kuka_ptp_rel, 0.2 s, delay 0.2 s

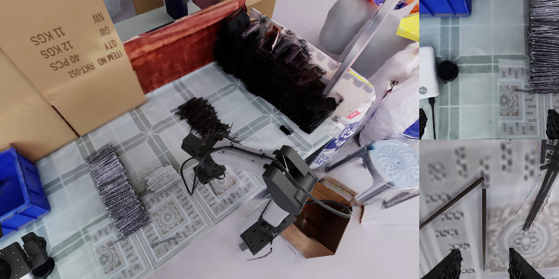R joints 17 92 60 -56 1 22, 266 -195 53, 3 -1 -100, -10 -100 0, 40. L joints 11 77 99 -83 7 11, 279 311 305, 49 -2 -87, -3 -100 1, 94. Camera 9 -16 861, 42 -30 -86, -57 -82 0

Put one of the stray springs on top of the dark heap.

R: PTP_REL {A1 0.22, A2 0.81, A3 -2.67, A4 3.37, A5 0.23, A6 0.24}
R: GRIP(39.3)
